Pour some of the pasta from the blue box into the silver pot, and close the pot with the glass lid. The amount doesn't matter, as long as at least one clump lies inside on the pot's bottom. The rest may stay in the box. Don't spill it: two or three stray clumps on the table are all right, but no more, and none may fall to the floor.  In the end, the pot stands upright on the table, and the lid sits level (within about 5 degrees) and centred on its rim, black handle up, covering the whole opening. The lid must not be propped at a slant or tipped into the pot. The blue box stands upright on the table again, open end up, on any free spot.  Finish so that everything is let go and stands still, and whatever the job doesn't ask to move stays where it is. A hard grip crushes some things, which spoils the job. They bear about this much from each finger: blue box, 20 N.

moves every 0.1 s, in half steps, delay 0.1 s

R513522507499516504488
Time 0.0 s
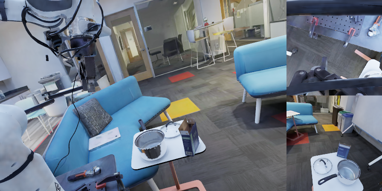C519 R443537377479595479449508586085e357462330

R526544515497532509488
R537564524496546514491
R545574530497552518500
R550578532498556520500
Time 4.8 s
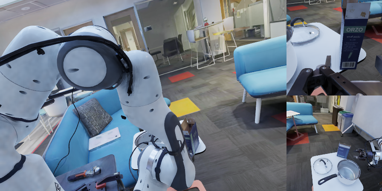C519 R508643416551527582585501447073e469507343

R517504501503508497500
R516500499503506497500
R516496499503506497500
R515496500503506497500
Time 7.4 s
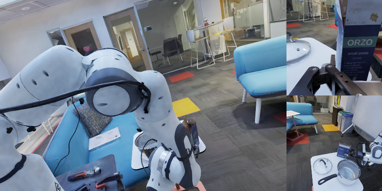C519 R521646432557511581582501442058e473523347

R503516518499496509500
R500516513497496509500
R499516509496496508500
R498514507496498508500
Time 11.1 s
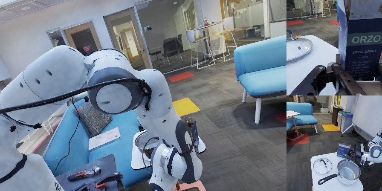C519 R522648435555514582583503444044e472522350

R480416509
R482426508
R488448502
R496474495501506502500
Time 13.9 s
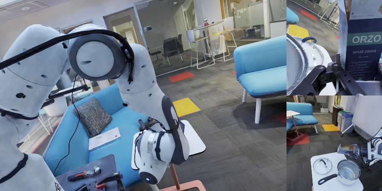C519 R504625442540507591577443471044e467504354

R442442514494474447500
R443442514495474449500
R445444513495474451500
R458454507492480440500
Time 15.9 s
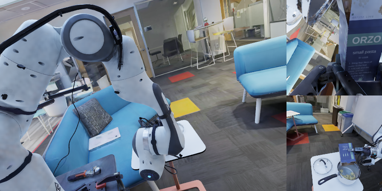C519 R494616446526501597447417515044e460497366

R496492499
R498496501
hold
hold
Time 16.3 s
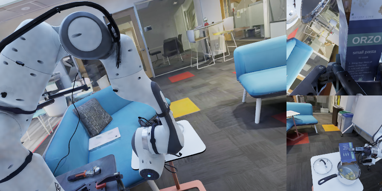C519 R493614446525500597446417514044e459496367

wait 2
R502502499511500543500
R502502499522500583500
R502502499530500614500
R502502499534500628500
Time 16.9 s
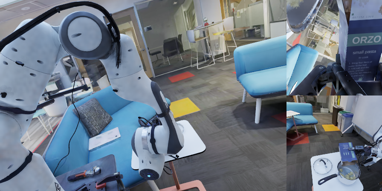C519 R494614446525500597466406509044e460496366

R500508500534498634500
R498510501534496636500
R496512501535494638500
R496512501536494640500
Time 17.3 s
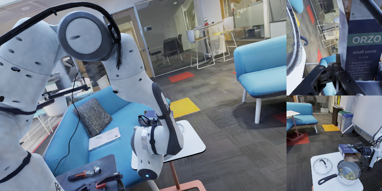C519 R494613445527499596532406490044e461496362

R512526505523486612500
R530538509512478584500
R550550513503470564500
R564560518500468554500
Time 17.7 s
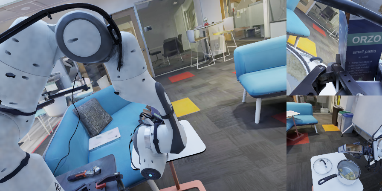C519 R495614445522501598576438483044e462496358

R568568516497466549500
R568576516494466548500
R568582516492466547500
R566584517489466545500
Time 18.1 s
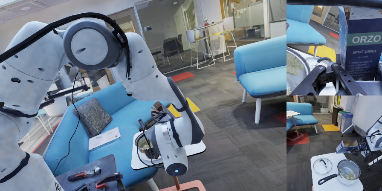C519 R504618446507504600591458496044e465502358

R567586519485466547500
R567588519483466545500
R566592517482468543500
R566594515482470541500
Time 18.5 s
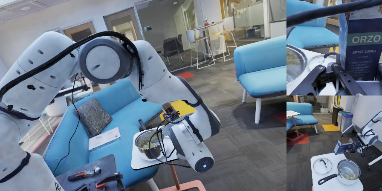C519 R512625448490509599597480512044e468512360

R554598510484476536500
R542596508486480529500
R530586503490484522500
R519576500494488514500
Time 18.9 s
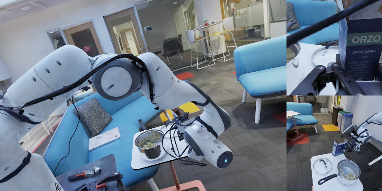C519 R519634450479514597598497522044e470525363

R514566498497490509500
R509558495498492507500
R508550493498492507500
R506542494497492505500
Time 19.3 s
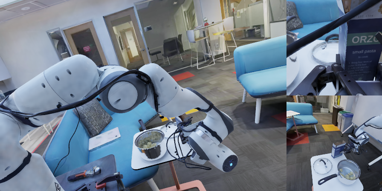C519 R520641450476514596597501524044e471533364

R506540494497494505500
R506540492497494505500
R504540492497494505500
R504538492499494504500
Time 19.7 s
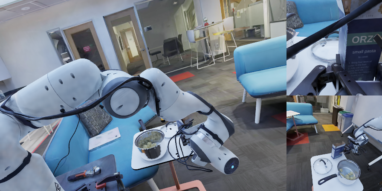C519 R521644450476514596597502524044e471537364

R504532492499494503500
R503528491499494503500
R501524491497494503500
R501520491497494503500
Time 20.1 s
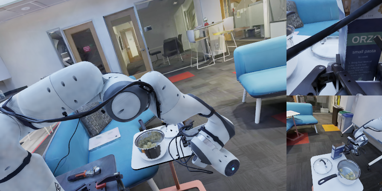C519 R521646451476514596597502524044e470539364

R501520491497494503500
R501520491497494503500
R504516492
R507510496
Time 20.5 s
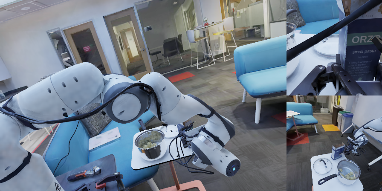C519 R520647450474515595596503526044e470540364

R508504498
R508500500
R506500498
R504500499
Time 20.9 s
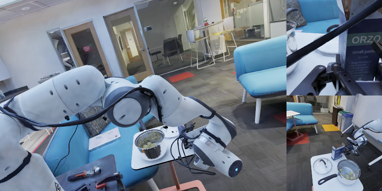C519 R521648450472515595596504528044e470543364

hold
hold
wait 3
R500500500500502500530
R500500500500502500530
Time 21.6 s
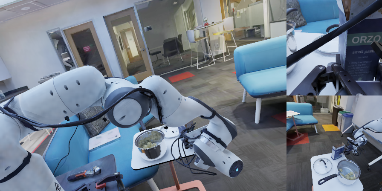C519 R521648449472514595596503527045e470543363

R500500500500502500527
R499500503500502500517
R499498503500500500508
hold
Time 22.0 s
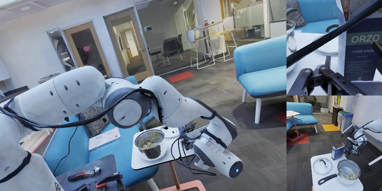C519 R521648449473514595596504527074e470543363

hold
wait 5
R507490475495496497500
R515482449491494497500
R528460416481486493500
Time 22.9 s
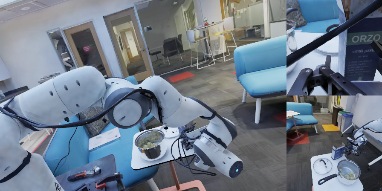C519 R521648448472515595596503528074e471542363

R537438392472478490500
R535416397465472490500
R523400413463470489500
R509396441462468487500
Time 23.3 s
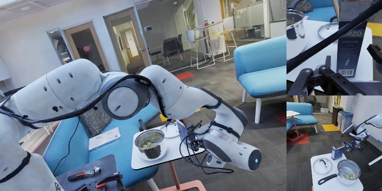C519 R528643434465530589593501536074e471535360

R492398463462466485500
R483402485461464483500
R477404495461464483500
R475404506460466481500
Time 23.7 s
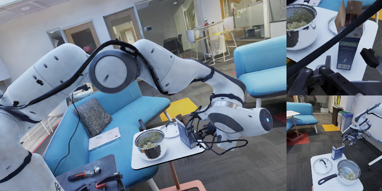C519 R531629428455550574586500552074e469520364

R476406510462466478500
R476406516462468474500
R477408522464468472500
R475410529468468470500
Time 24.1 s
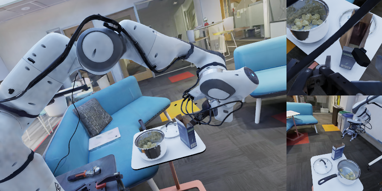C519 R530616431451568554575501567074e463508372

R475410533469468468500
R473412534471468469500
R471412534473466469500
R468414533478464469500
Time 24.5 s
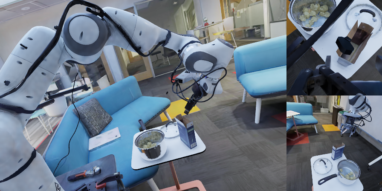C519 R528603437456583533561501579074e454497379

R468414533480462471500
R468418531483458472500
R467420529485456473500
R467424529490454474500
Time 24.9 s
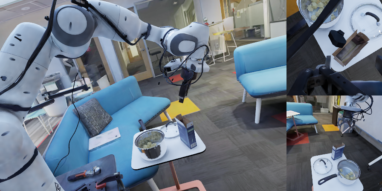C519 R524591444465592516544501590074e445490384

R467428529492450475500
R466430525495448477500
R464432524498446480500
R464434524500446481500
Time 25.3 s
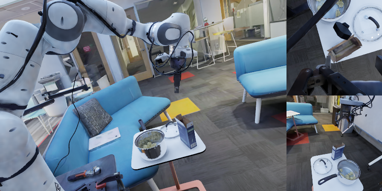C519 R520580451476597504520501598074e438484387

R461436523501446483500
R459440523502444485500
R457442524502444487500
R455444525503442491500
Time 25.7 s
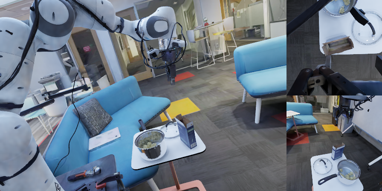C519 R517571456485599498493501600074e432480387

R457446524503442491500
R457448522504442492500
R457450522505442494500
R456454520505440496500
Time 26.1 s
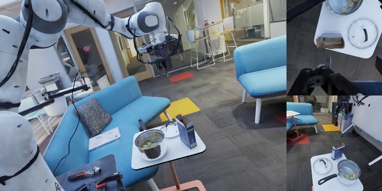C519 R512563461492600496466501594074e428476386

R456454520505440496500
R456456520503440497500
R455458518503440497500
R455460518502440499500
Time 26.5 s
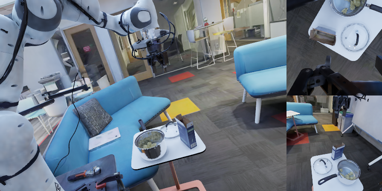C519 R507556466496600497440500580074e425473384

R455462518502440499500
R454464519500440500500
R453464517500440500500
R451466518500440500500
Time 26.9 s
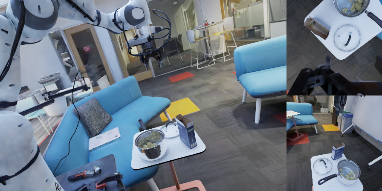C519 R501551471499600498419500559074e422471383

R451468518501440502500
R449472518499440503500
R449476518499442503500
R447484519498442501500
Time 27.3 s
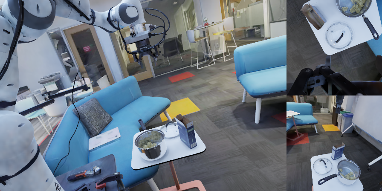C519 R495547476500600500406500533074e420470383

R445490519498442501500
R446502521499446503500
R448512521499452503500
R452532519498460501511
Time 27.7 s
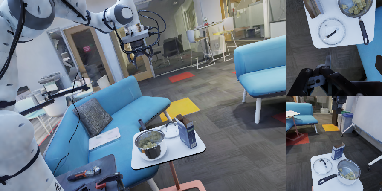C519 R488546482500600501400500506074e419469383

R458544520498466501511
R469540514498476501508
R478542509498484501500
R485540507500492500500
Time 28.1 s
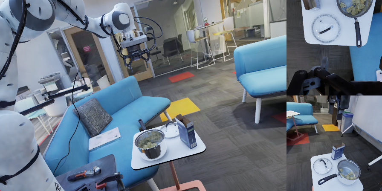C519 R482551485500600500400500491085e418470384

R490540507
R492538507
R492532507
R494528506
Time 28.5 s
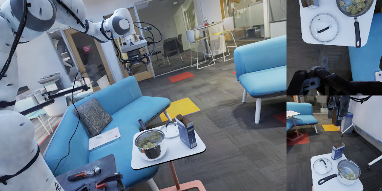C519 R480556486500600500401500490085e418470384

R493524504
R493522504
R494522506
R495520506
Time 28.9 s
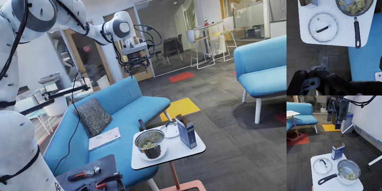C519 R479559486500600500401500489085e418470385

R497514505
R499510503
R501508502
R501506502
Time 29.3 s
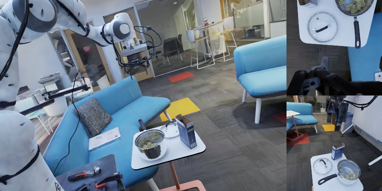C519 R478561487500600500401500489085e418470385

R501506502
R501506502
R501504502
hold
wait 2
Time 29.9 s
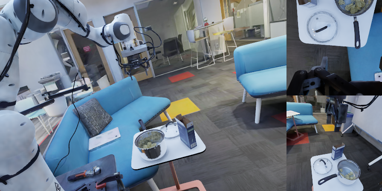C519 R478562487499600500401499489085e418471386

hold
hold
hold
hold
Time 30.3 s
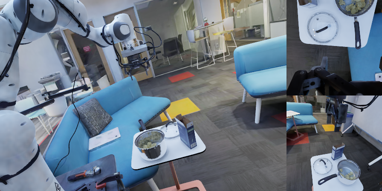C519 R478562487500600500401500489085e418471386

R503500501498502501500e503502501
R506504500497508499500e509506503
R516508497496520499500e520510504
R526512496494532500500e535518504
R536514495494544502500e549524501
R546512492494554502500e561530500
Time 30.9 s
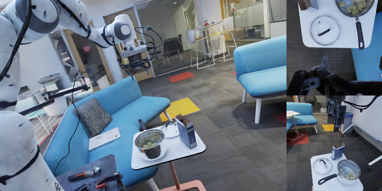C519 R481563486502600498400502498085e420472386

R555508489495562504500e570532495
R560498485495568504500e574536489
R568488483497570505500e577536484
R572480483501572504500e577536478
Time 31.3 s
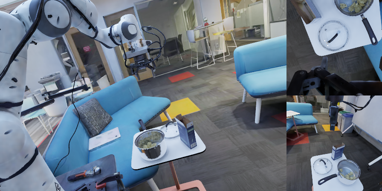C519 R489565484502600497404503528085e428475384

R574472481503572503500e573534473
R569466480504568505500e567532473
R561464481504560505500e557528474
R548468485504548505500e547524477
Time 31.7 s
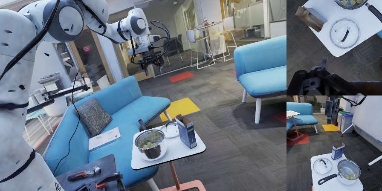C519 R501561480502600498420503560085e437478380

R530476488504534505500e535520485
R511484494502520506500e522514491
R499490496500510506500
R491492499497506505500
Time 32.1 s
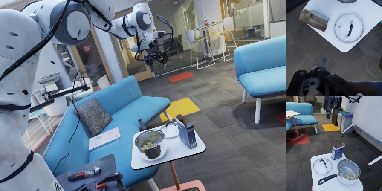C519 R508559479502600501431501572085e442480377

R491492499497504505500
R491490497497504505500
R492490496497502505500
R497492497
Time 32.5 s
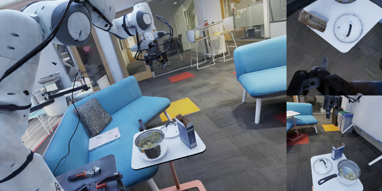C519 R507558479501600501432500573085e442481377

R499496498
hold
hold
hold
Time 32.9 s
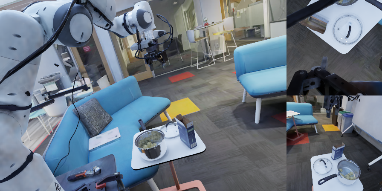C519 R507558479499600500432499573085e443481377

hold
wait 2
R504516505499502498500e504508505
R516566518499508498500e521534519
R529642539500514500500e541574537
